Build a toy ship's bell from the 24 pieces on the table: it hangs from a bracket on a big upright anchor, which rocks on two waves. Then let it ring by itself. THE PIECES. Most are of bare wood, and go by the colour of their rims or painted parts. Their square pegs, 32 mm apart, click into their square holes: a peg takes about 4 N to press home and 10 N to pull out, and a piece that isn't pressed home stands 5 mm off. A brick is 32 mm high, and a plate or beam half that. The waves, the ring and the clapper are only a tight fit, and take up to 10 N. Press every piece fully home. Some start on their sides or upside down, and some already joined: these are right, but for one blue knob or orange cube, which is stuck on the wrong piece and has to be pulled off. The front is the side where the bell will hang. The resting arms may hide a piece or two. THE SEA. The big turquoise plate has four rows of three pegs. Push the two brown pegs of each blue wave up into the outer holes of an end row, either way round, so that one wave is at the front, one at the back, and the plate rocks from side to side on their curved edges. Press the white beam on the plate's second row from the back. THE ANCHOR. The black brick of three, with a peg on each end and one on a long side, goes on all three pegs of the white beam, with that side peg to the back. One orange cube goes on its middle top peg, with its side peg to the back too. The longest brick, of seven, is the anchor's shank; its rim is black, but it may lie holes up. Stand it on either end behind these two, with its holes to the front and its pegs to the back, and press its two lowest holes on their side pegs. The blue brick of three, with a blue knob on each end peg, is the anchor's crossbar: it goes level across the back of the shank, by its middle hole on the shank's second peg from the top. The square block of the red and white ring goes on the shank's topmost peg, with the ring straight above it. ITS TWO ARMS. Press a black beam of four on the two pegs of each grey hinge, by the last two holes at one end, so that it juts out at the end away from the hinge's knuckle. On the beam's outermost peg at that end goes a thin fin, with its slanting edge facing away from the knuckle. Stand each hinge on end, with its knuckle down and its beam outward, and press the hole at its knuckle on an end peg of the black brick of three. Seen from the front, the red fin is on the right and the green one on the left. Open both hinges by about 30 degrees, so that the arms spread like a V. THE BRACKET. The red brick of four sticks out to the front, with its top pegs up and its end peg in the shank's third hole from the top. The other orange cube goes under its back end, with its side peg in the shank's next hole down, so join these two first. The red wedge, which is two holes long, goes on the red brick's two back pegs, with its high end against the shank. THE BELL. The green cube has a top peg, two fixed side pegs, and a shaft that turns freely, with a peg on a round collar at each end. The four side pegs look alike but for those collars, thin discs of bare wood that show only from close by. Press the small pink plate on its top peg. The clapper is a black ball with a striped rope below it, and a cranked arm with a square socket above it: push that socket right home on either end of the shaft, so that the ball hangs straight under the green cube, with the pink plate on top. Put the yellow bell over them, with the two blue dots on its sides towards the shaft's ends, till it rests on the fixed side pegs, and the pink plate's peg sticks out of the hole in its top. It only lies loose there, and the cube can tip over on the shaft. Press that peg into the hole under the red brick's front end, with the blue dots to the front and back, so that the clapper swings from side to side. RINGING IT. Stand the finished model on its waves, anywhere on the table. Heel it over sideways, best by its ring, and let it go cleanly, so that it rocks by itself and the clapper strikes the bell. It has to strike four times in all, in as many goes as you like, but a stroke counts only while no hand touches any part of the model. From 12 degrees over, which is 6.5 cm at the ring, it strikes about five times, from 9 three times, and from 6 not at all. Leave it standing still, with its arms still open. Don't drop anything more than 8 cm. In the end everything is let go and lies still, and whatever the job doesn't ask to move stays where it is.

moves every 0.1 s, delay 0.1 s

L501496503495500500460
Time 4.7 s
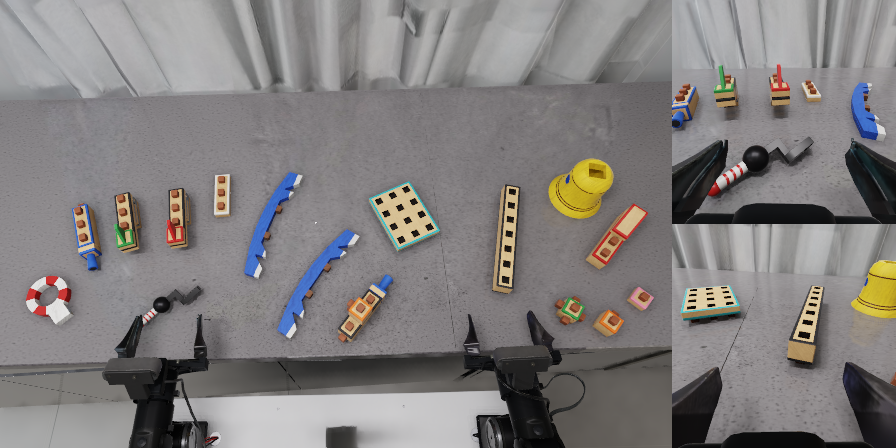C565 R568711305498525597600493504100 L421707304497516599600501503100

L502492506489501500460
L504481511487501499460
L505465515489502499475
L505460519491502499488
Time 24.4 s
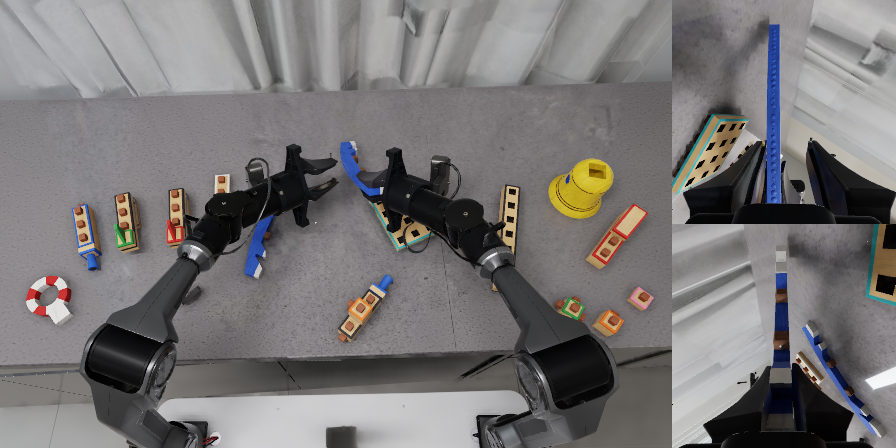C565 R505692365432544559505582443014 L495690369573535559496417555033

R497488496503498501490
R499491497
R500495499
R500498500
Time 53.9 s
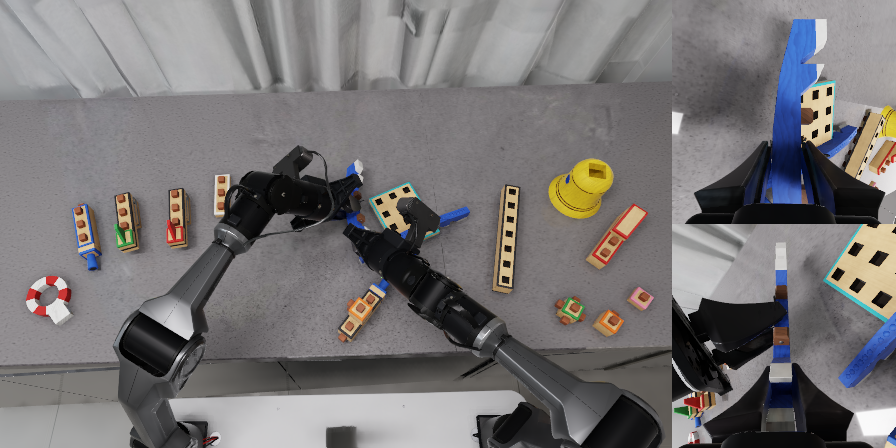C565 R503696338457561566569570480014 L504701353555579527573438529024

R501498500
hold
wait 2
L499501500500500500519
L499501500500500500519
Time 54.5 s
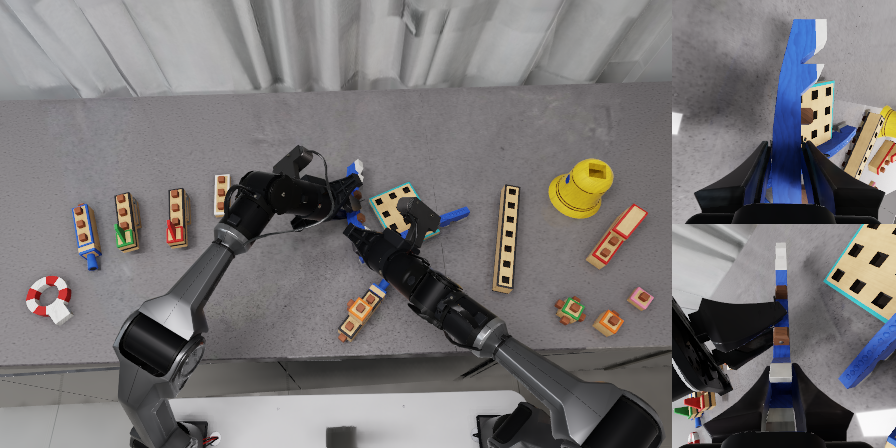C565 R503696338457561567568570480014 L504701353555579528573438529025

L500501500500500501515
R498502498
R497503498
R497503498 L500500502
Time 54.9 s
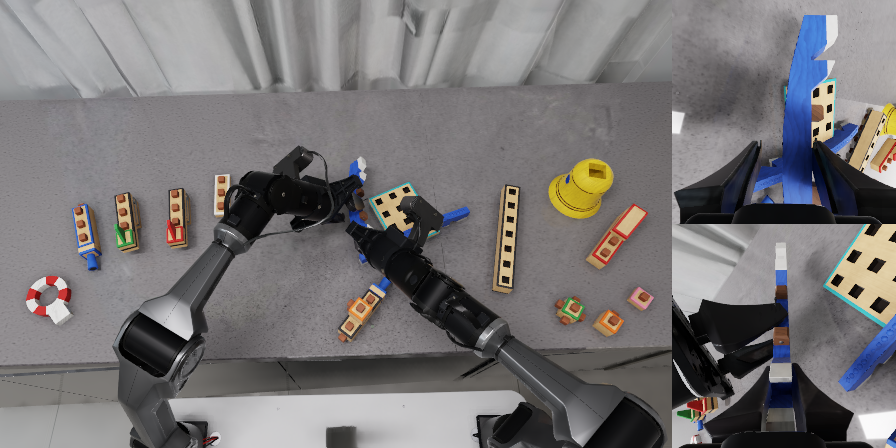C565 R504695339457560567568571480014 L504701352555579527574439528041

R497502498 L500500502
R498502498 L492490498
R498502499 L485480495
R499502500 L482474493500499499500
L481473494500498498500
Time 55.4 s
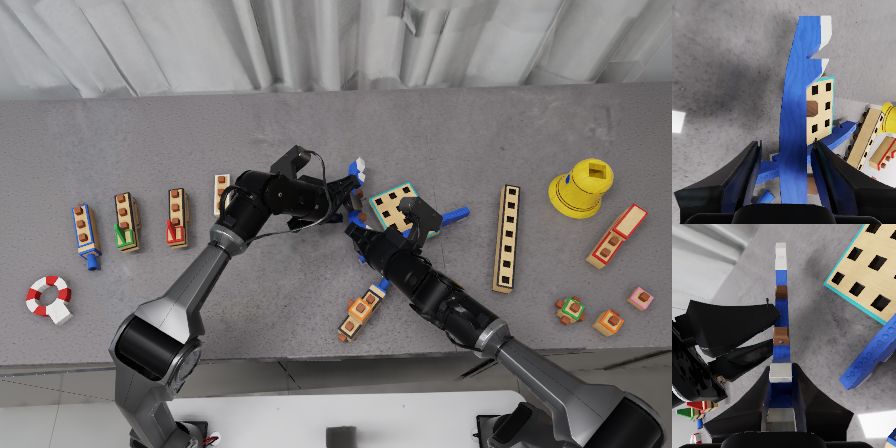C565 R504695338457560567568571480014 L502698351555579527574439528041

R503498505497503505490 L488480499499494494500
R506495509495506511490 L496486503498491490500
R510491514493508516490 L503493507496488486500
R510487516493509518490 L507496511496486483500
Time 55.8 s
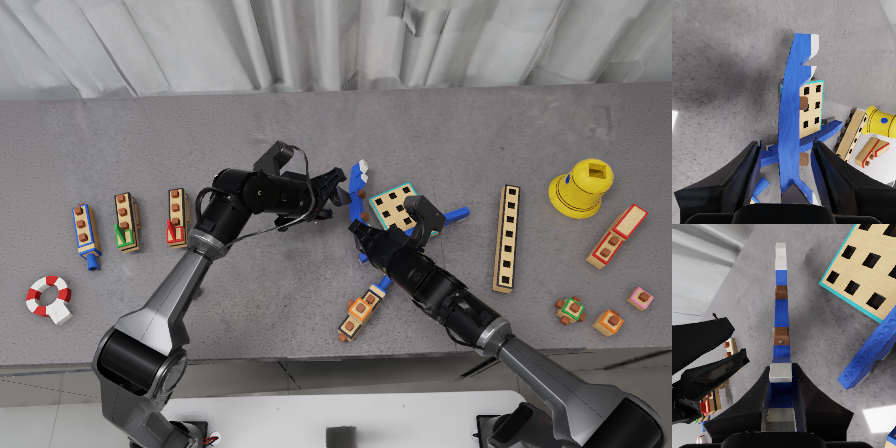C565 R505695339456561566563573475014 L498691350558576530569435532041

R510484517494510519490 L509497514496484482500
R509482517495510520490 L509495514496483481500
R509482518495511520490 L509494515496483481491
R509482519495511520490 L509494515496483480491
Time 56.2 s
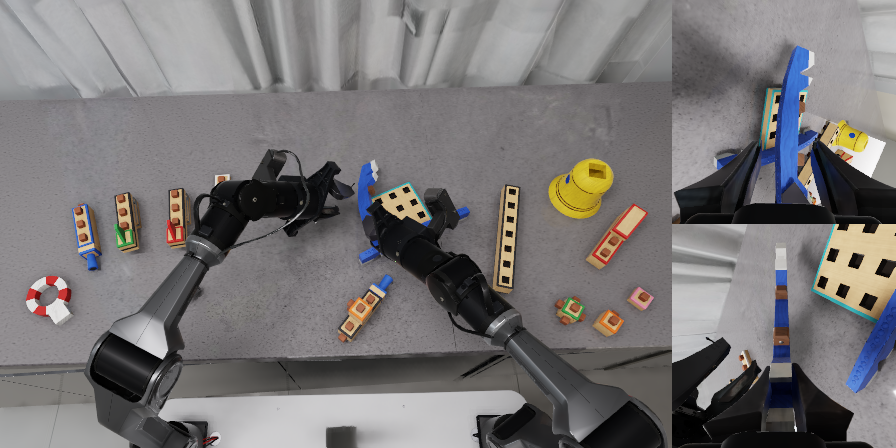C565 R509693343453560565546579461014 L500691353564567537551426545039

R510481519495511520490 L508494515497483480495
R510482519494511520490 L508494515497483480500
R511483518494510520490 L508493515496483481500
R510485517494510519490 L508493514496484482500
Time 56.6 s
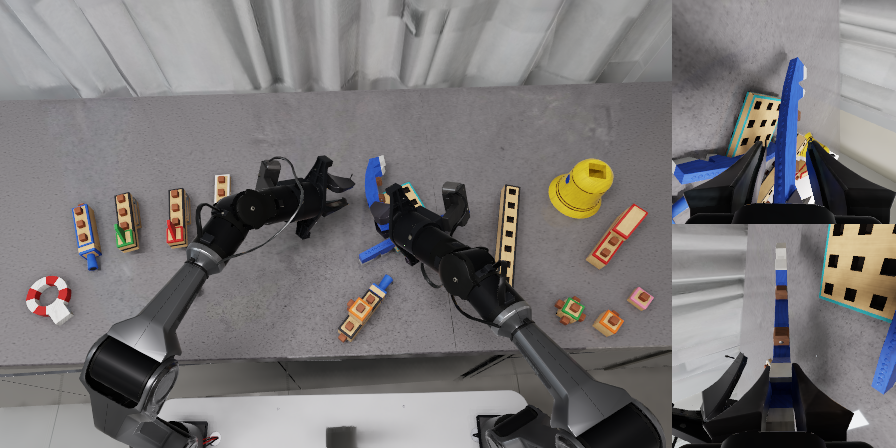C565 R512689349449555567526583451014 L502690358568555548526420555033

R506489511495507515490 L507494509497488487500
R503491508496505512490 L507498508498492491500
R502493506496503509490 L508499507499495494500
R502493506496503509490 L508501507499496495500
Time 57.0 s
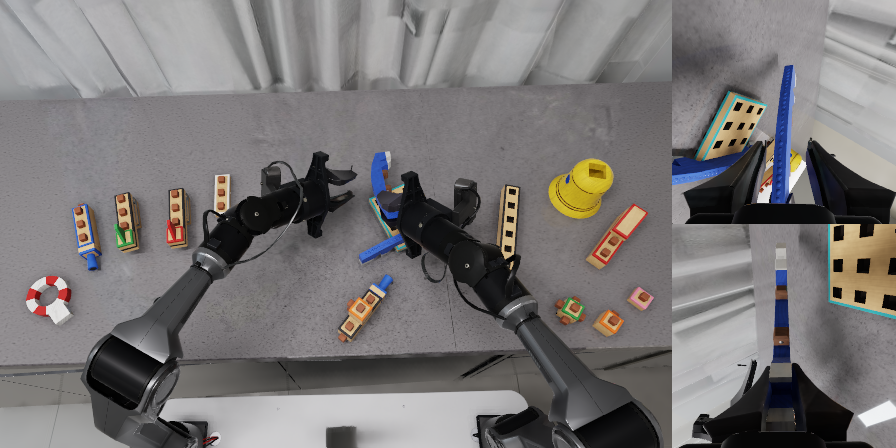C565 R515686352448551568511583446014 L504689361568548555509419558033

R501493505496503509490 L509505508498497496500
R501493505497503508490 L509507508498497497500
R501493504497503508490 L509506508499498497500
R500494504497502508490 L509502508500498497500
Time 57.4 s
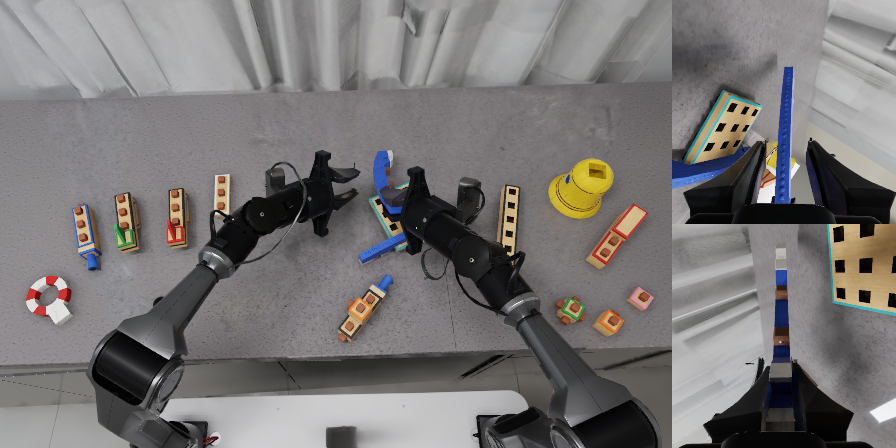C565 R516685354448550569504583444014 L506690363568546557505420559033

R499494503497501507490 L507500506500498497500
R498495502498500505490 L505499504
R498496500498500504490 L504499502
R497496500498500504490 L503499502
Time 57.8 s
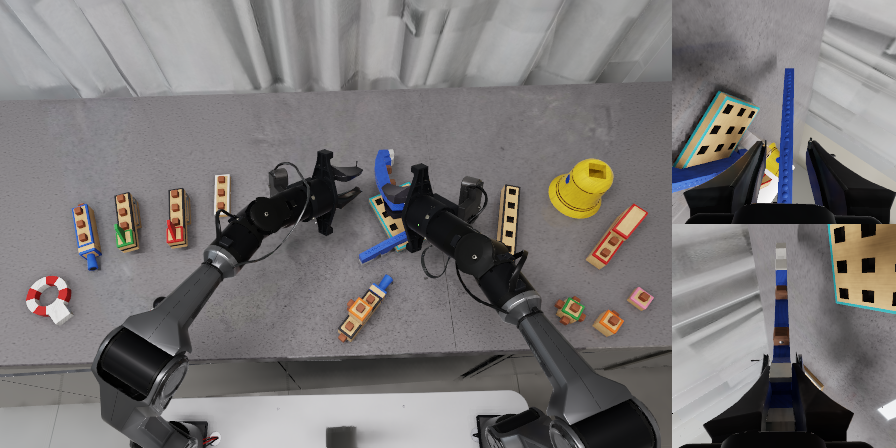C565 R516685355447549570501582443014 L507691364568545558502420560033

R497496500498500504490 L503499502
R498497500498500503490 L503499502
R499498500 L502499501
hold
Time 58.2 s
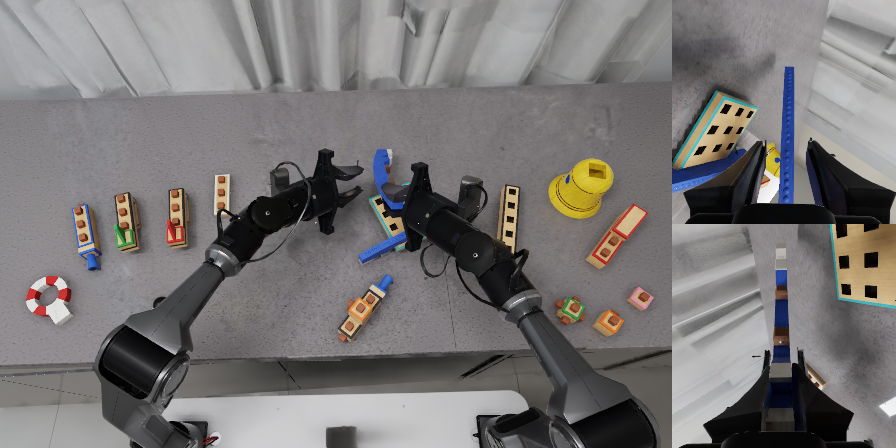C565 R516684355446549569499581442014 L507691365568545558501420560033

hold
hold
hold
hold
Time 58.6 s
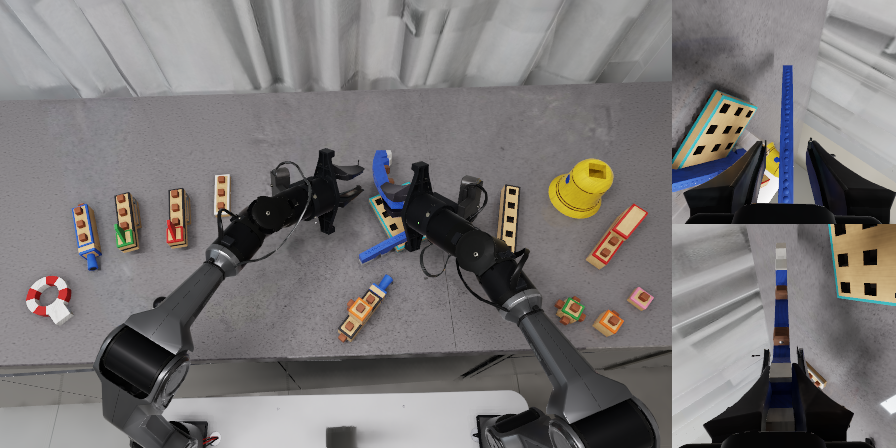C565 R516684355446549569498581441014 L507691365568544558501420560033

L507503505500501500500
L513505508501502500500
L513505507
L512506506
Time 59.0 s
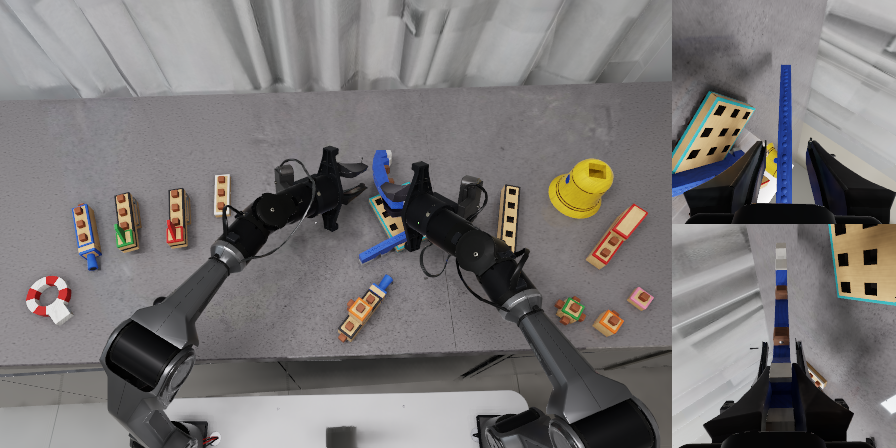C565 R516684355446549569498581441014 L510692367569544558502419559033

L510504507
L509503507
L507502506
L505501504
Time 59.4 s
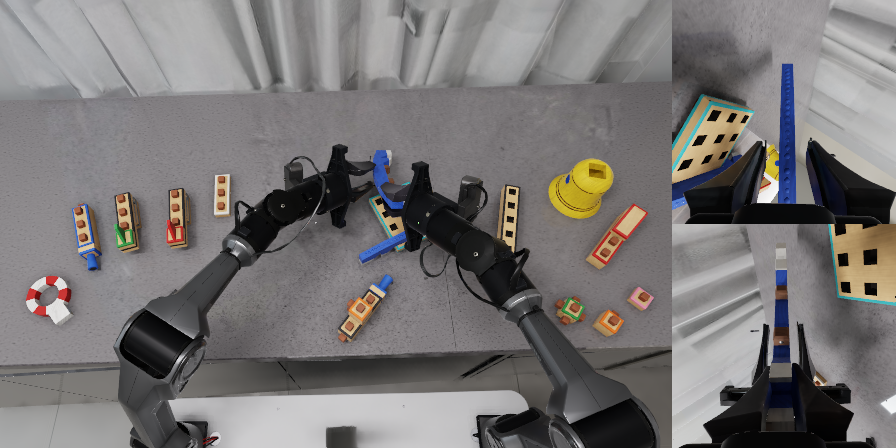C565 R516684355446549569498581441014 L513694369569544557503419559033

L504500503
L504500504
L504500504
L503499503
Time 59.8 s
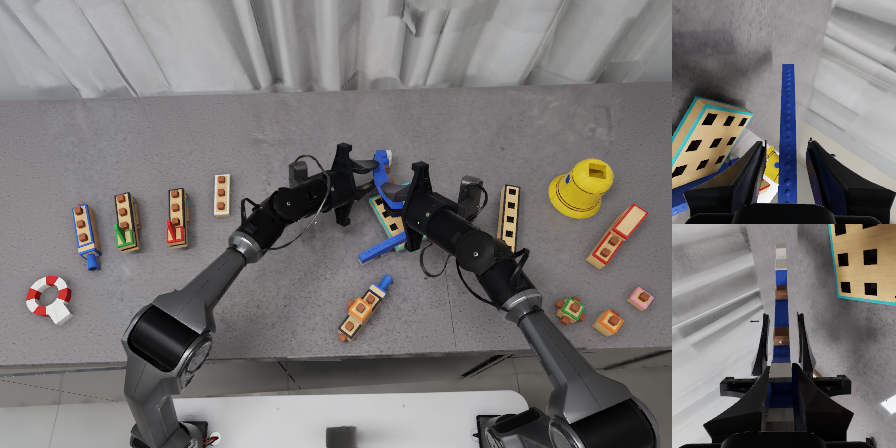C565 R516684355446549569498581441014 L515695371569544557502420559033

L502499501
L501497500
L500496500
L499496500
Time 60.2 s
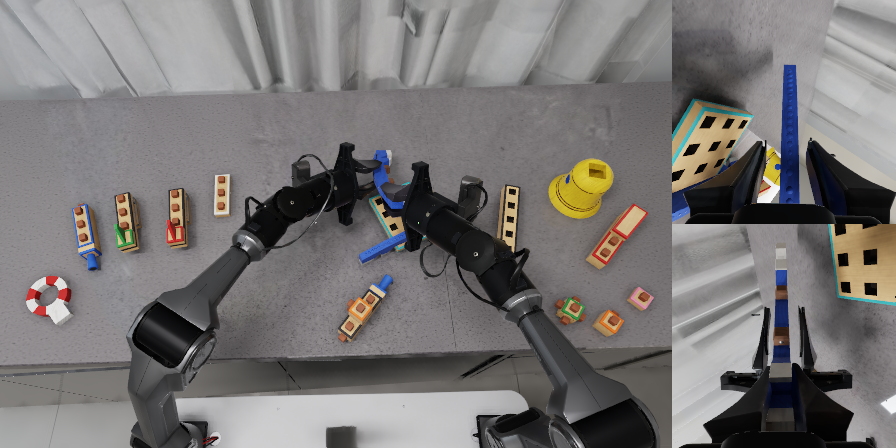C565 R516684355446549569498581441014 L516696371569544557502420560033

L498496499
L498496499501500500468
L498496499501500500468
L499497499501500500482
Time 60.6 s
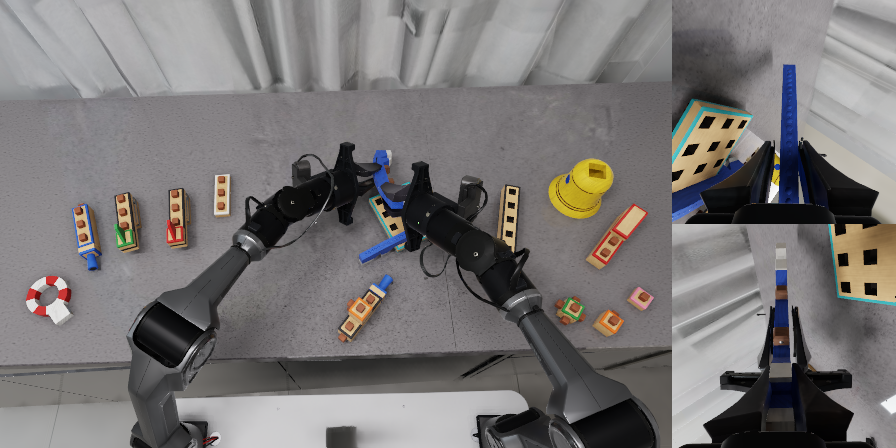C565 R516684355446549568498581441014 L516696372569544557502420559016

L499497499501500500487
L499497499501500500487
L499498499500500500487
L499498499
L500498499
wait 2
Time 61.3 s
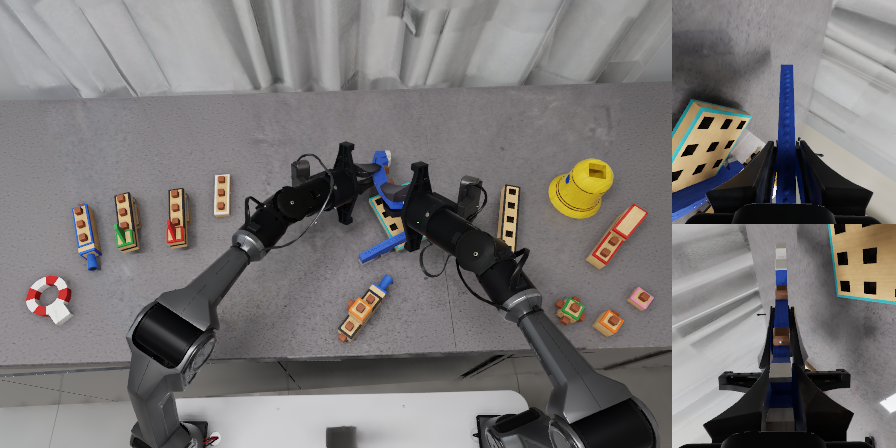C565 R515684355446549568499581441014 L516696372569544558502419559014

hold
R500500500500500500519
R500501500500500500519
R501501500500500500514
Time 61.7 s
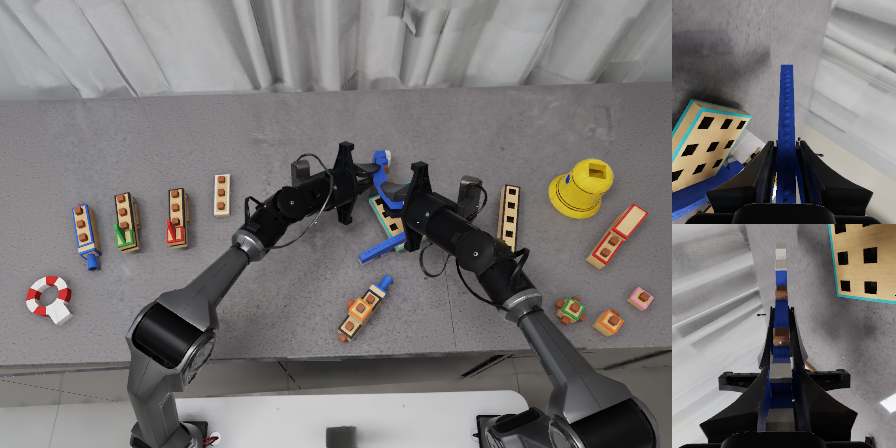C565 R515684355446549568498581441024 L516695372569544558502419559014

hold
L501502500
R499501499 L500502500
R506495489
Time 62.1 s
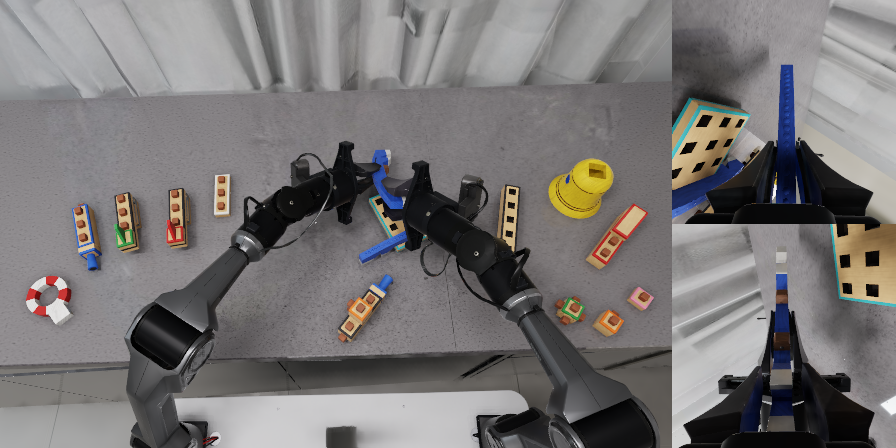C565 R516684355446549569499581442031 L516695371569544558502419559014

R513489480
R518484472
R519483468
R520485468
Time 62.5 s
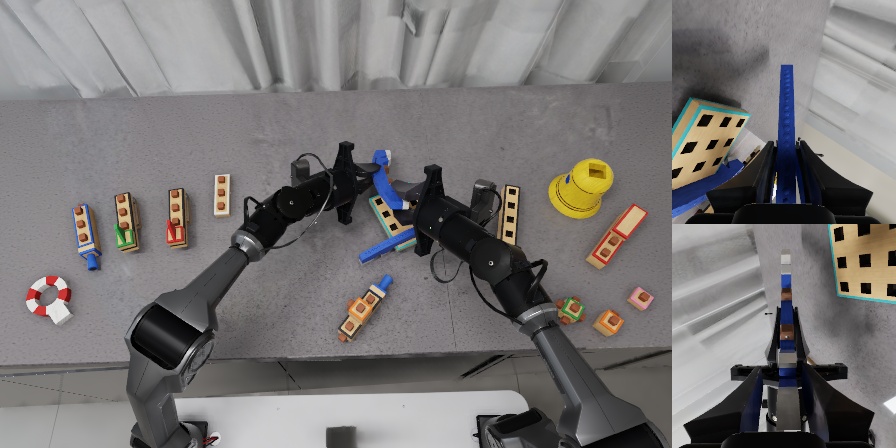C565 R520678350446547570497582442031 L516695371569544558502419559014

R520487469
R518490471
R516491474
R509498483497500499500 L502501501505504504490
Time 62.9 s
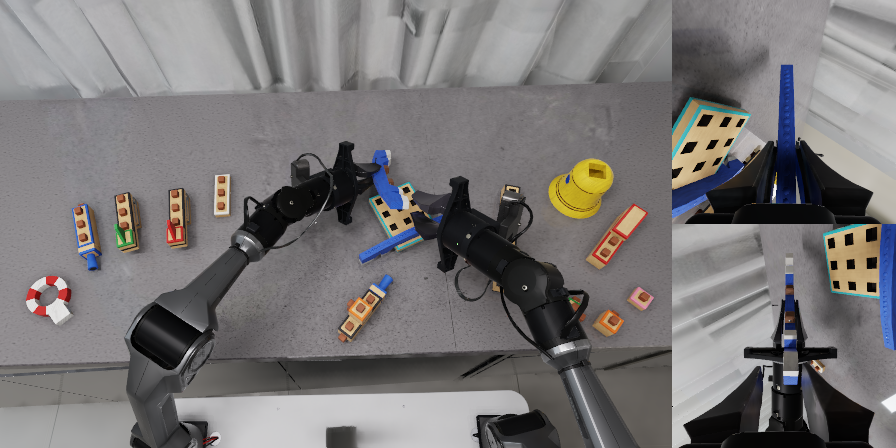C565 R528671341446546570498583444031 L516695371569544558502419559014

R504504492497500500500 L504502500510509508490
R500507498497500500500 L505502501513512511490
R500508501497500500500 L506501501515514511490
R500506499497500501500 L507499501515514511490
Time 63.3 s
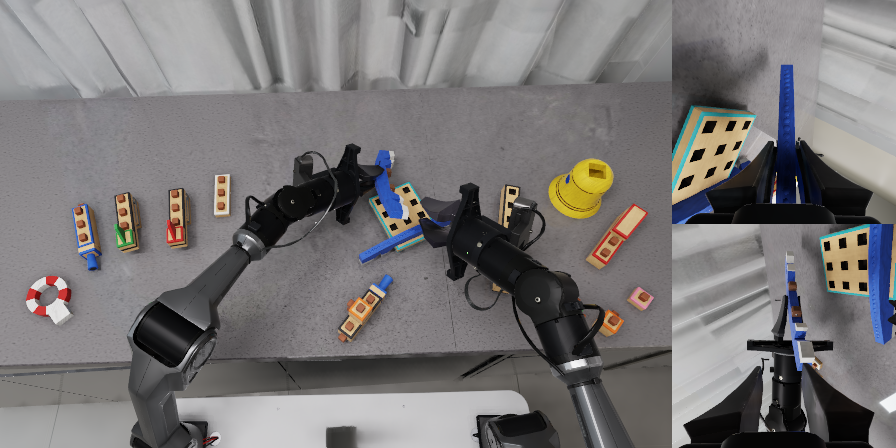C565 R530670337446547570499583444031 L518696370571545554515415551014

R501506498497500500500 L506498502516514511490
R501505499 L505498502515514511490
R500504499 L505498502516514511490
R500504500 L505499502516514512490
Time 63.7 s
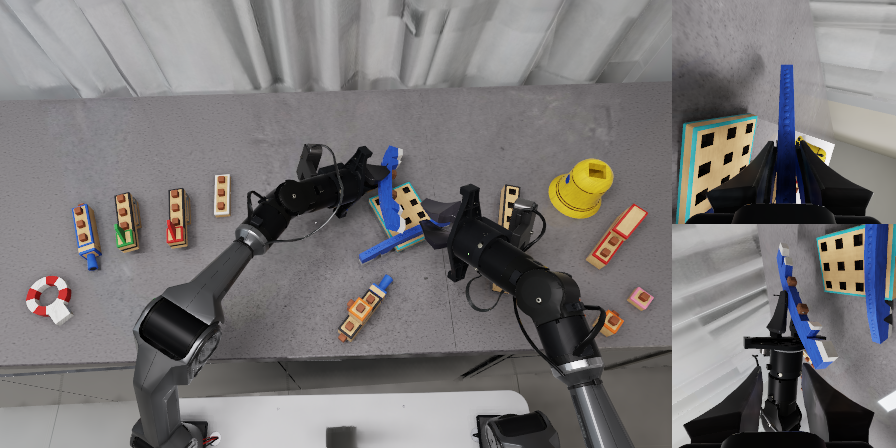C565 R530670337446548569499582443031 L520697370574546550533411533014

R500504501 L505499501516514512490
R499503501 L504499501516514512490
R499503501 L504498501516514512490
R499503501 L504498502517514512490
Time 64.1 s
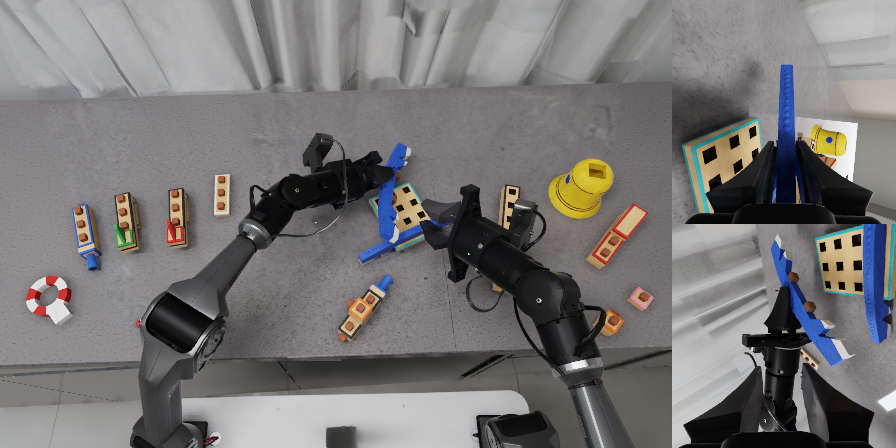C565 R530670337446548569499582442031 L522697370576548545548413512014

R499503501 L504498502517514512490
R499502501 L504497502517514512490
R499502501 L504497502516514512490
R499502501 L504497502516514512490
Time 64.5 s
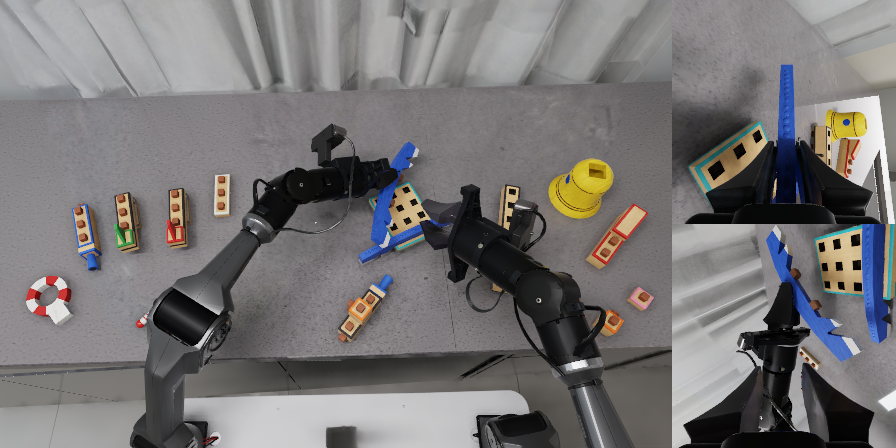C565 R530670337446548569498582442031 L524698370576551540559420489014

L504496502517514511490
L504496502517514511490
L505496502517514511490
L505495502517514511490
